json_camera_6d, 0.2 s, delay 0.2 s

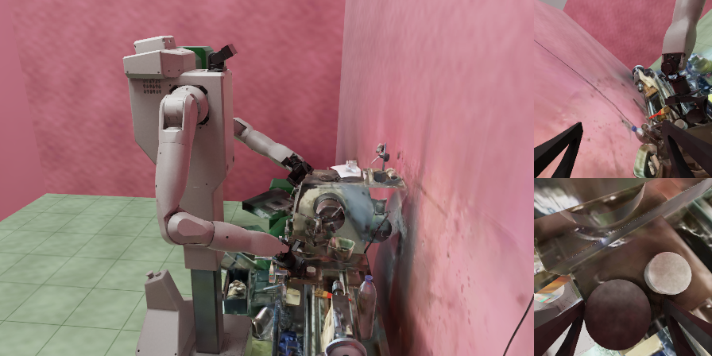R 131 403 1770, 38 58 72, 78 22 -59, 83. L 162 4 1900, 3 35 -94, -66 71 24, 84. Base. Head 5 60. Camera 1024, 0 -94 -34
{"right": {"position": [0.131, 0.403, 1.770], "rotation": [0.501, -0.786, 0.362, 0.776, 0.224, -0.590], "gripper": 0.083}, "left": {"position": [0.162, 0.004, 1.900], "rotation": [-0.754, -0.608, -0.250, -0.657, 0.713, 0.244], "gripper": 0.084}, "base": [0.000, 0.000, 0.000], "head": [0.089, 1.049]}

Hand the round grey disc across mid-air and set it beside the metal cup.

{"right": {"position": [0.134, 0.396, 1.768], "rotation": [0.491, -0.794, 0.360, 0.778, 0.213, -0.591], "gripper": 0.090}, "left": {"position": [0.163, 0.003, 1.899], "rotation": [-0.754, -0.607, -0.250, -0.656, 0.715, 0.243], "gripper": 0.085}, "base": [0.000, 0.000, 0.000], "head": [0.089, 1.051]}
